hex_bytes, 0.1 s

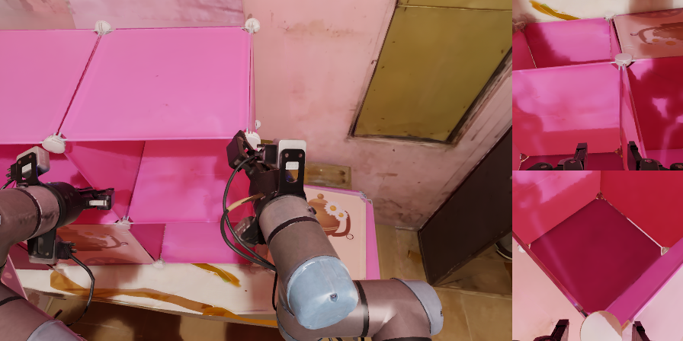R -8 461 351, -27 27 92, -70 -71 0, 59. L -324 577 312, 5 80 60, -100 0 8, 40. Camera 1187, 0 84 54, 100 0 0

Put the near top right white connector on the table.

80080080080080080051D80383F8277EF7BC7EB89B
